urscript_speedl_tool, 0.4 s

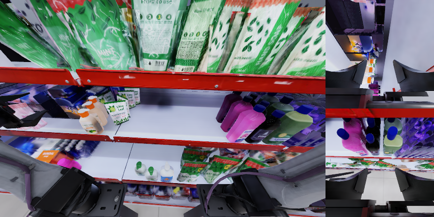R 516 203 159, 0 56 83, 100 1 0, 87. L -552 230 323, -8 0 100, -2 -100 0, 87. Camera 417, 1 61 79, 100 -1 0

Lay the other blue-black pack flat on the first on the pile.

speedl(in_tool([0.000, 0.000, 0.000, 0.00, 0.00, 0.00]), a=5) # right
rq_move(0) # right
speedl(in_tool([0.000, -0.001, 0.000, 0.00, 0.00, 0.00]), a=5) # left
rq_move(0) # left
